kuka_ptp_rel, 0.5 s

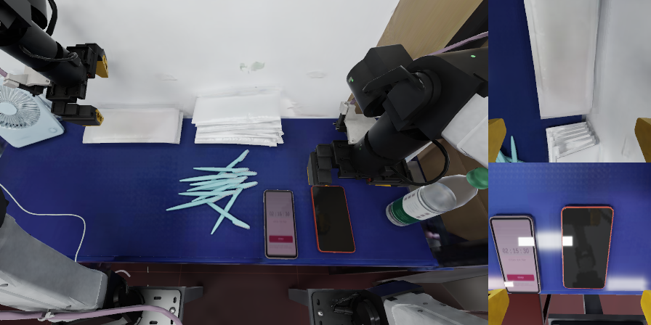R joints 12 78 66 -75 1 13, 225 -183 160, 6 0 -100, 0 -100 0, 94. L joints 14 106 99 -67 5 -77, 401 318 189, 30 0 -96, 96 1 30, 94. Camera 54 2 549, 46 1 -89, 1 -100 -1

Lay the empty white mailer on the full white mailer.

END
